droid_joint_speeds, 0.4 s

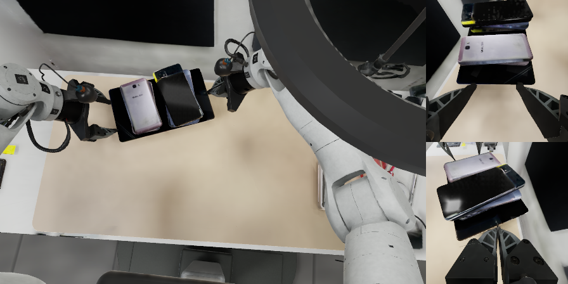R joints -45 -74 44 -61 -9 20 70, 489 35 60, 1 62 -79, 100 -2 0, 0. L joints 81 -26 -66 -94 -15 25 -58, 393 275 68, 22 -46 -86, -91 -42 -1, 82. Camera 127 -13 836, 28 3 -96, 12 -99 0

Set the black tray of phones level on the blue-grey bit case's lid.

[0.07, -0.02, -0.10, 0.10, 0.07, -0.04, -0.04, 0.97, 0.00, -0.01, 0.00, 0.03, 0.00, -0.01, 0.00, 0.00]
